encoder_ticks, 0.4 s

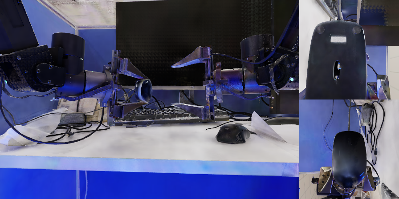R joints 10 116 54 57 -57 86, 435 -78 137, 39 92 -6, -5 -4 -100, 87. L joints -24 116 54 58 34 -86, 434 4 123, 52 -85 -9, 7 -6 100, 58. Camera -29 -10 120, 100 0 -4, 0 -100 1
2166,3370,2661,2700,1404,3023,87,1780,3373,2662,2707,2439,1064,58

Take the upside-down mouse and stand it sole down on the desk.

2186,3398,2672,2774,1440,3072,88,1780,3378,2665,2765,2434,1039,40
